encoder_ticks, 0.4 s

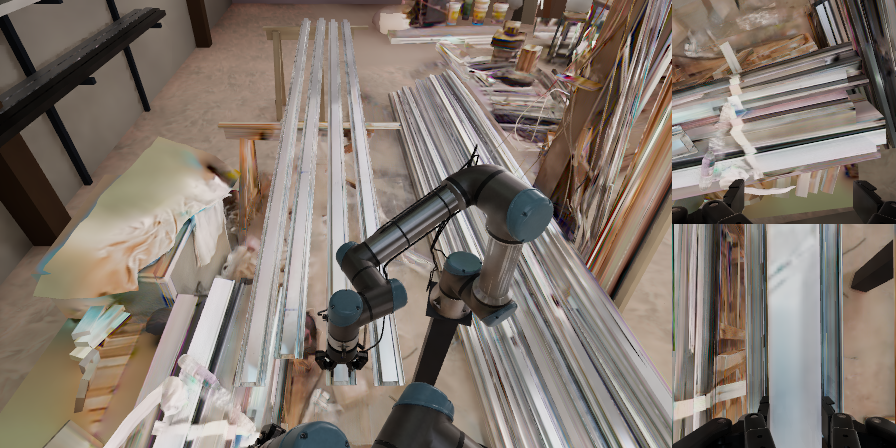R joints 133 -81 105 -115 -91 -63, 295 77 918, 1 0 -100, -96 -29 -1, 42. L joints 72 -127 112 -103 -82 -15, 369 434 1175, 48 -1 -88, 2 100 -1, 88. Camera 167 571 1920, 21 -72 -67, -96 -29 1
3565,1129,3243,742,1017,1328,42,2865,601,3325,880,1109,1872,88

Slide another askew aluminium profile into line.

3566,1129,3242,750,1020,1329,1,2865,601,3325,880,1109,1872,88
